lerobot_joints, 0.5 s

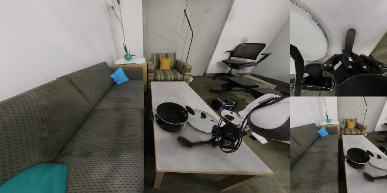R joints -30 85 19 -106 -14 186 -94, 455 32 26, 7 33 -94, -98 20 0, 26. Camera 273 466 526, 83 -13 -54, -17 -99 -1
{"j1.pos": -30.0, "j2.pos": 84.8, "j3.pos": 18.6, "j4.pos": -106.4, "j5.pos": -13.7, "j6.pos": 185.7, "j7.pos": -93.8, "grip.pos": 30}

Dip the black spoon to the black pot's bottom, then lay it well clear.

{"j1.pos": -17.7, "j2.pos": 59.6, "j3.pos": 13.1, "j4.pos": -124.4, "j5.pos": -10.7, "j6.pos": 186.9, "j7.pos": -82.9, "grip.pos": 1}
